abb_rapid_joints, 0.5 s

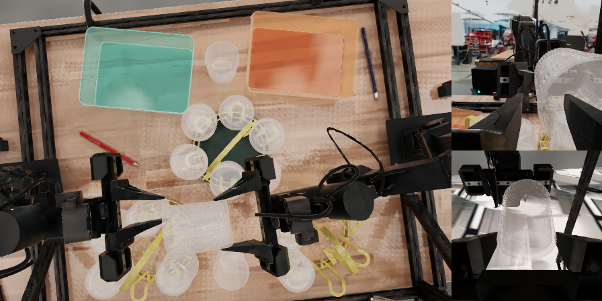R joints 15 103 46 78 12 -5, -90 18 304, -4 94 34, -100 -4 0, 71. L joints -11 55 27 34 -17 1, -57 115 312, 0 -100 8, -100 0 0, 29. Camera 0 9 799, 4 -1 -100, -11 -99 1
T_ROB_R: MoveAbsJ [15.2,102.7,45.7,78.2,11.6,-4.5], vmax, fine, tool0;
T_ROB_R: g_MoveTo 71.2;
T_ROB_L: MoveAbsJ [-11.1,54.6,26.6,33.8,-17.2,1.0], vmax, fine, tool0;
T_ROB_L: g_MoveTo 29.4;

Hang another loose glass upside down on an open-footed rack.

T_ROB_R: MoveAbsJ [21.7,84.7,37.3,58.4,13.0,-6.9], vmax, fine, tool0;
T_ROB_R: g_MoveTo 57.0;
T_ROB_L: MoveAbsJ [-17.4,60.1,32.0,21.5,-22.2,-2.1], vmax, fine, tool0;
T_ROB_L: g_MoveTo 30.5;
